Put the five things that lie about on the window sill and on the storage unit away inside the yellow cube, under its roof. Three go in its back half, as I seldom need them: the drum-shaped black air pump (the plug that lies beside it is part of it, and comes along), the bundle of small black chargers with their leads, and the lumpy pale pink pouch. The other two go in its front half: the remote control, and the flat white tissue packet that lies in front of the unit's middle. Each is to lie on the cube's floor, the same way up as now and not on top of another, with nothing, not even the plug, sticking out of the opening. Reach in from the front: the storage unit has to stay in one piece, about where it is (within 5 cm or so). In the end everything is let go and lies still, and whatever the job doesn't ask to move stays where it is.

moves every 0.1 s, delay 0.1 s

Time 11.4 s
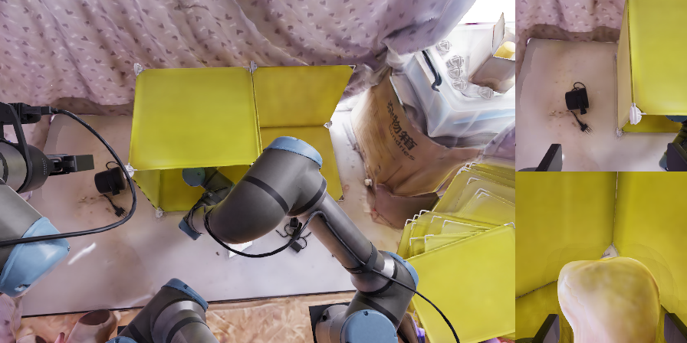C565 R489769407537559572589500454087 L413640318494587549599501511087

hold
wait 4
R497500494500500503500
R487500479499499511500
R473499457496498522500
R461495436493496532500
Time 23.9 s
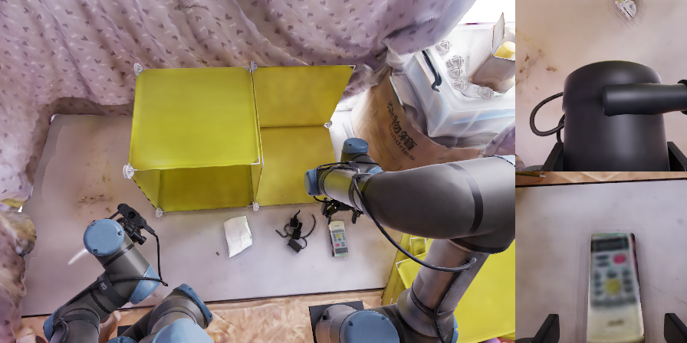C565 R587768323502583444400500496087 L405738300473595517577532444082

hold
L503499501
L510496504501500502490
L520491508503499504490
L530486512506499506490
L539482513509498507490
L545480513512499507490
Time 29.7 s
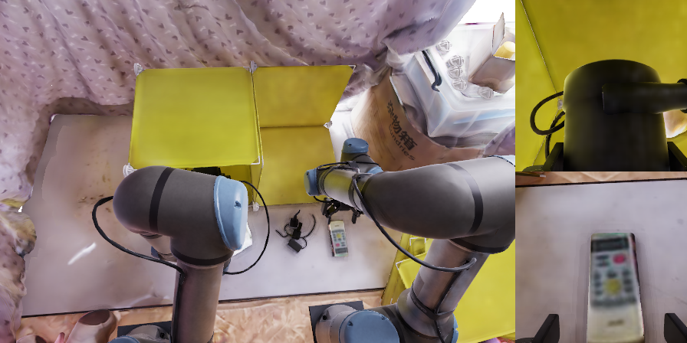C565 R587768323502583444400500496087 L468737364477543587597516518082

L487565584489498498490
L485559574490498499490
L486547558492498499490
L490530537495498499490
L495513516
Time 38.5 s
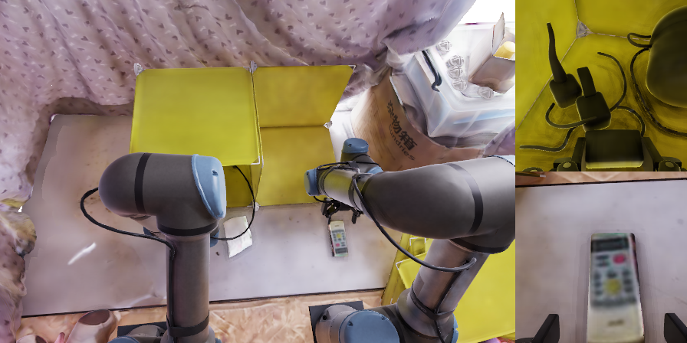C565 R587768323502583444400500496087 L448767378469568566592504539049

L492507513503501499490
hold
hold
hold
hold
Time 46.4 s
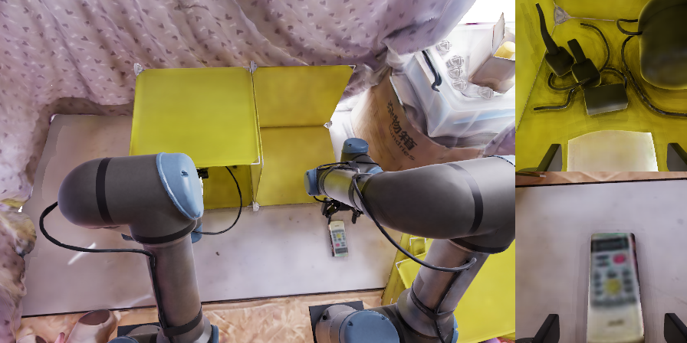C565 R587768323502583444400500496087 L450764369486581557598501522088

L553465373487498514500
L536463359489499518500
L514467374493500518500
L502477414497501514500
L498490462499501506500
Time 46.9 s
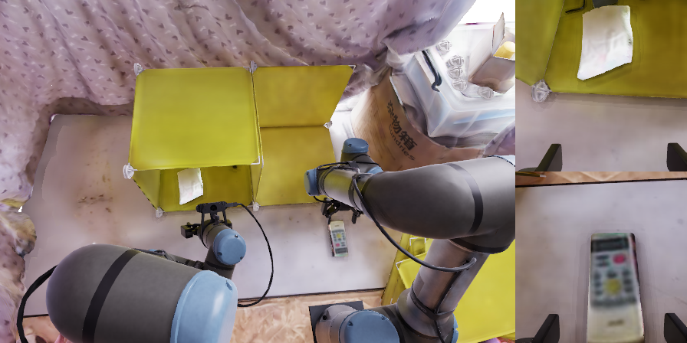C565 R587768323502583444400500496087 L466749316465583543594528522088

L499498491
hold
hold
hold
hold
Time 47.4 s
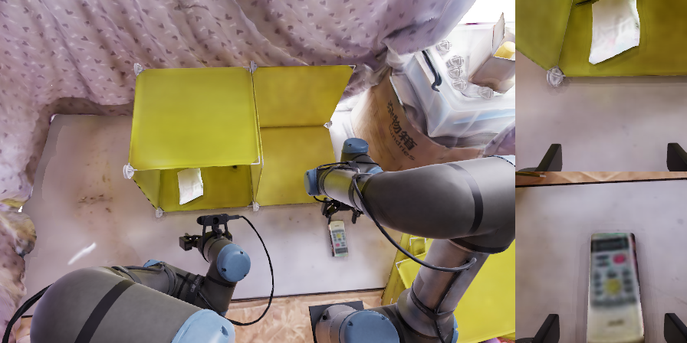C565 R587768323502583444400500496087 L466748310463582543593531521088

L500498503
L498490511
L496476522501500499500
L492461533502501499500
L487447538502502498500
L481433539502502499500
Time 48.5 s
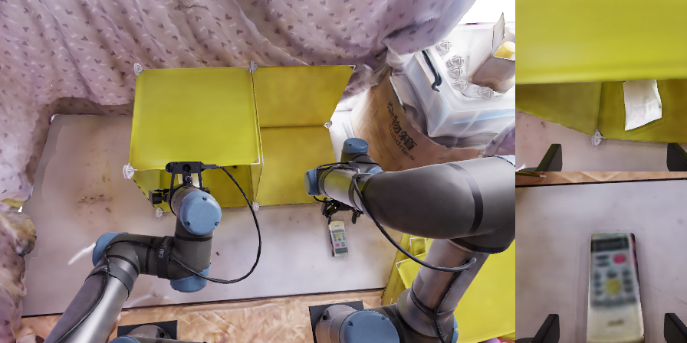C565 R587768323502583444400500496087 L451701330466581549594528518088

L473419485503502502500
L478432481503502502500
L484449482503502502500
L490468487
L496486494
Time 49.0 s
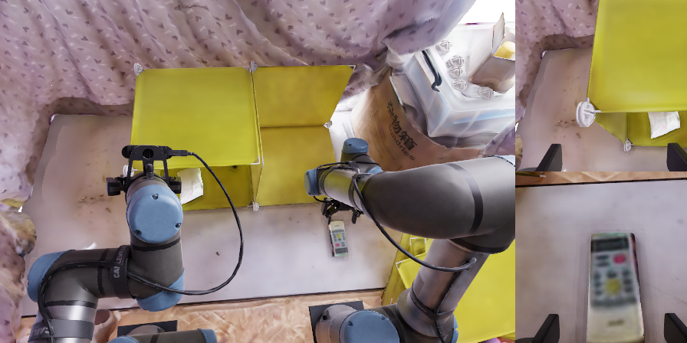C565 R587768323502583444400500496087 L440669323466577554594530517088

L499496499
hold
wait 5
R499510492
R497527476500501500500
R496534468
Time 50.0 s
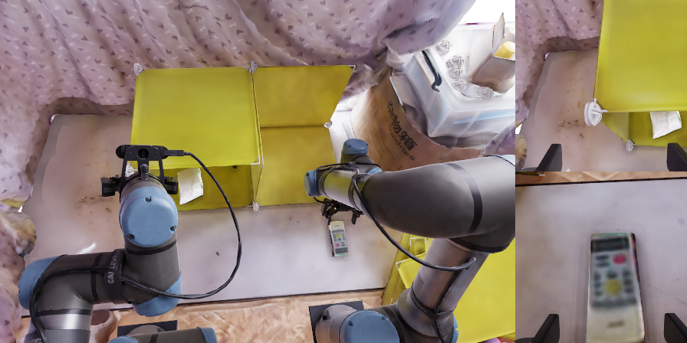C565 R587770321502583444400500496087 L440667323466577554594530517088

R498522478
R499506494
hold
hold
hold
R500500500500500501460
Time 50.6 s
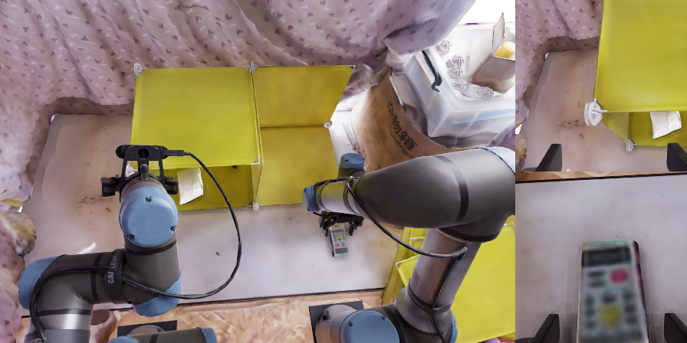C565 R586777315502583444400501497087 L440667323466577554594530517088

R500499500500500501460
R500499500500500500460
R500500500500500500460
R500500501500500500460
R500500501500500500460
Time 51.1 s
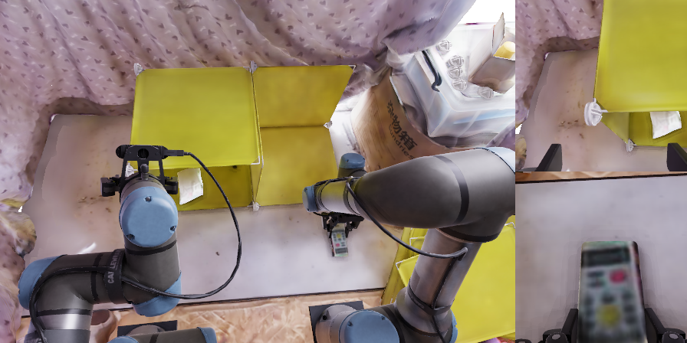C565 R586777315502583444400500497056 L440667323466577554594530517088

R500500500500500500460
hold
hold
R497499500501497500490
R488495500501489501490
R476489500502477503490
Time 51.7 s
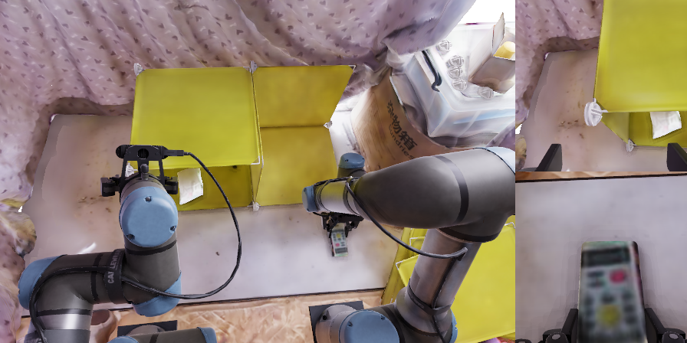C565 R585776315503583444400500495056 L440667323466577554594530517088

R464484499503466505490
R457481496503457506490
R452480494503452506490
R451480491502449506490
R453481488501450506490
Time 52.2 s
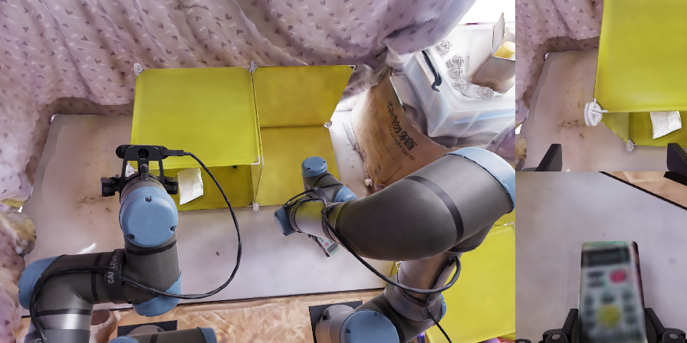C565 R567769313527586457421493439056 L440667323466577554594530517088

R458483487500453505490
R464486488500459504490
R473489490500467503490
R483493493500479502490
R493497497500491501490
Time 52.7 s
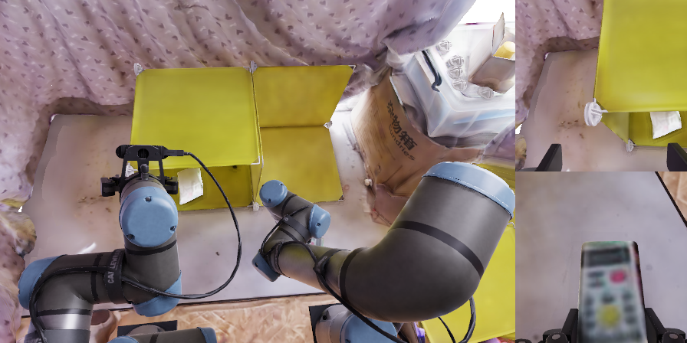C565 R551762308542589480476490404056 L440667323466577554594530517088

hold
hold
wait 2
R485499509500493500490
R443497528502477500490
R387495543504457501490
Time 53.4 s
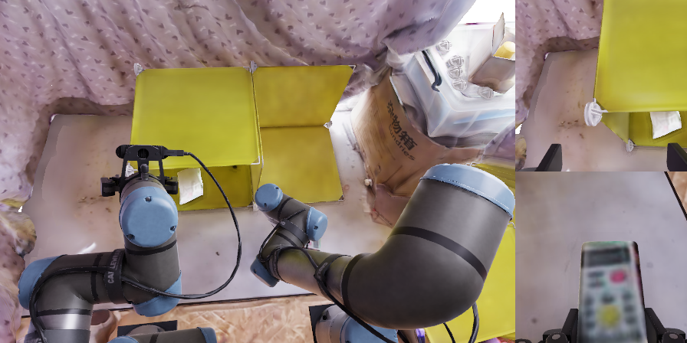C565 R546762310543589485486490402056 L440667323466577554594530517088

R348493539505445501490
R396495520503463500490
R408495505503468499490
R433496499502478499490
R443497498501481500490
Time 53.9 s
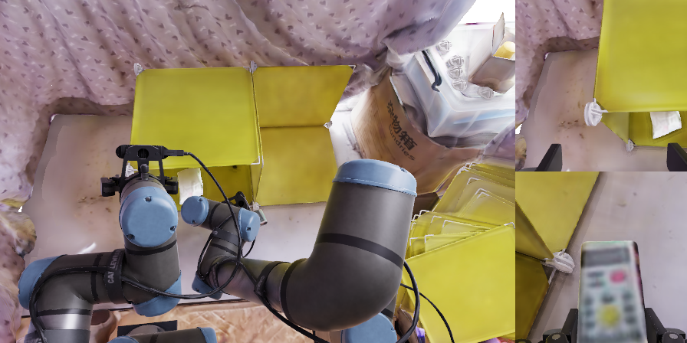C565 R496759321542589517546495411056 L440667323466577554594530517088

R487499499500496500490
hold
hold
hold
R494507523502497499490
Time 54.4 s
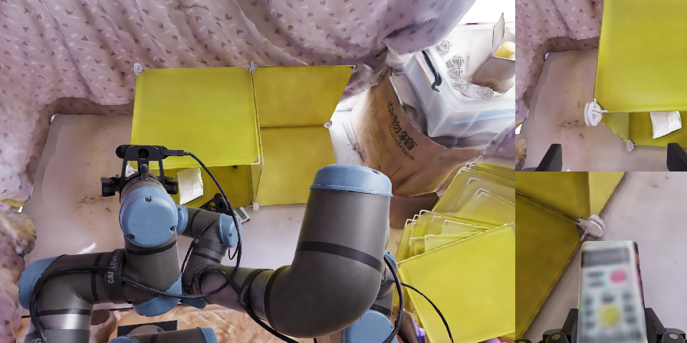C565 R488759321540589522554496416056 L440667323466577554594530517088

R486524576506492497490
R487542623510488493490
R498542615509490492490
R504524561505495495490
R503507517
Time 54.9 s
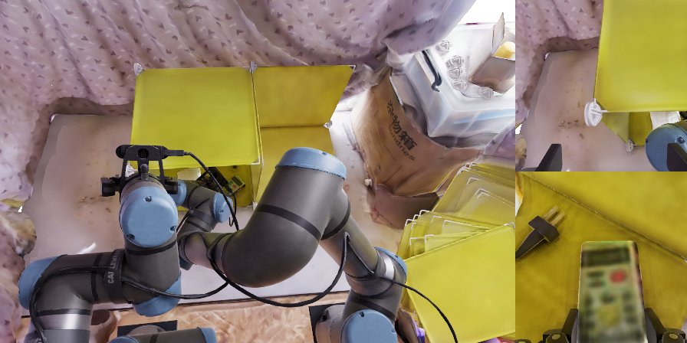C565 R484771357543583535564500423056 L440667323466577554594530517088

hold
hold
hold
R500500499500500500531
R500500499500500500531
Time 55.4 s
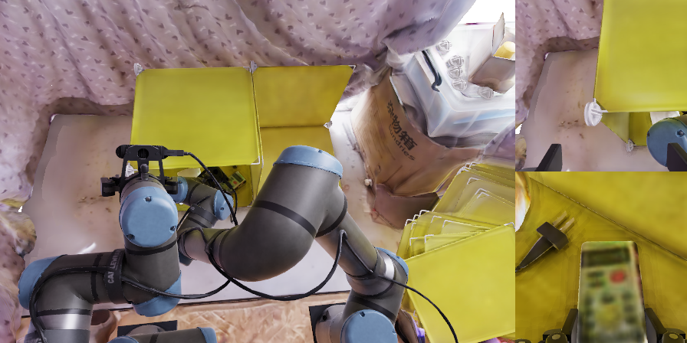C565 R485772359543583536564500424056 L440667323466577554594530517088

R500500499500500500531
R500500500500500500522
R499500500500500500510
hold
hold
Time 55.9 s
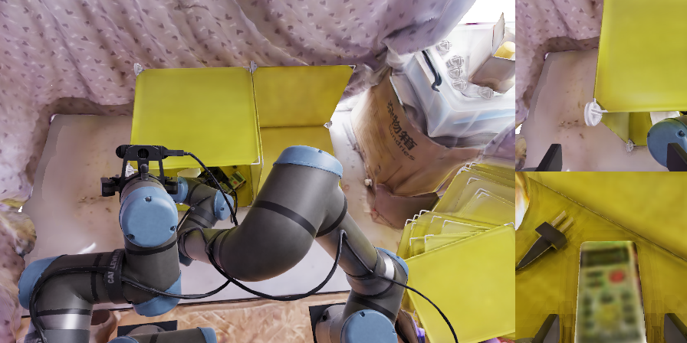C565 R485772359543583536564500423087 L440667323466577554594530517088

hold
R496492494500500502500
R488474477502499506500
R480451455503497512500
R478437439503496517500
R483437434502496519500
R491449441501496517500
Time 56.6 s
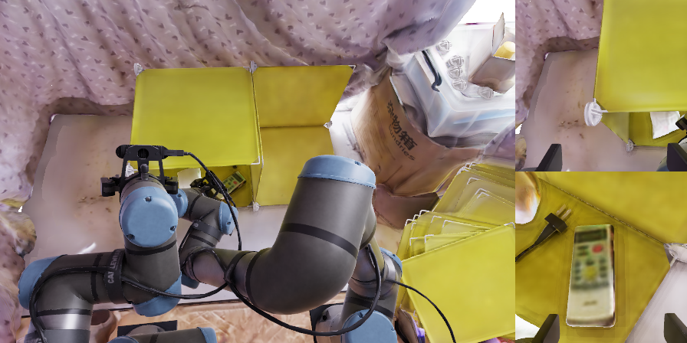C565 R478755343528587540566512426087 L440667323466577554594530517088

R496467459500497512500
R499486482500499506500
R500496496
R500500500
hold
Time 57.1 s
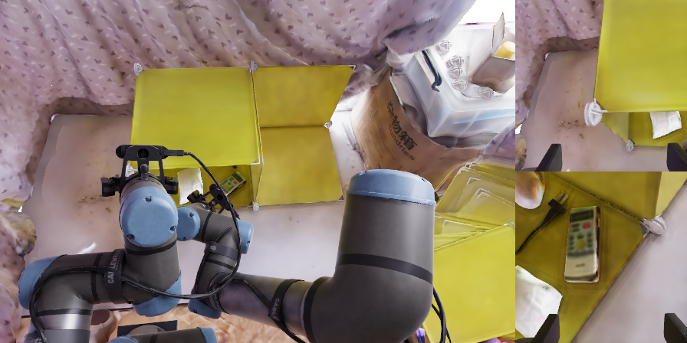C565 R476743329515590541565522428087 L440667323466577554594530517088

hold
hold
hold
hold
hold
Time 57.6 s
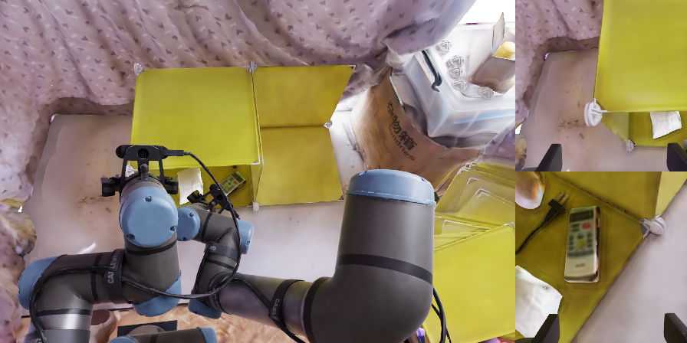C565 R476743329515590541565522428087 L440667323466577554594530517088

hold
hold
hold
hold
hold
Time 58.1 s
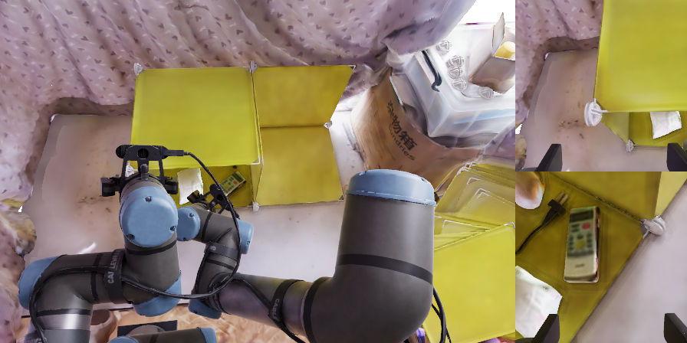C565 R476743329515590541566522428087 L440667323466577554594530517088

hold
hold
hold
hold
hold
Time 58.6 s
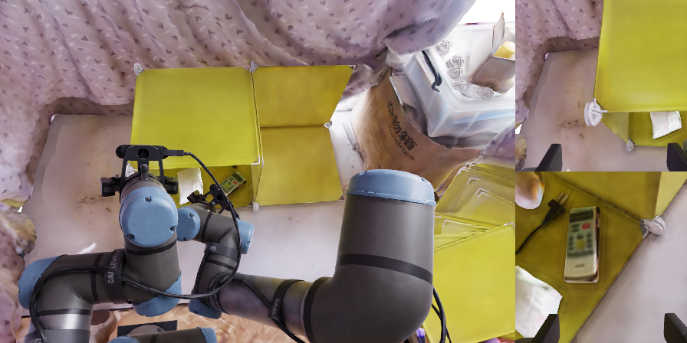C565 R476743329515590541566522428087 L440667323466577554594530517088

done
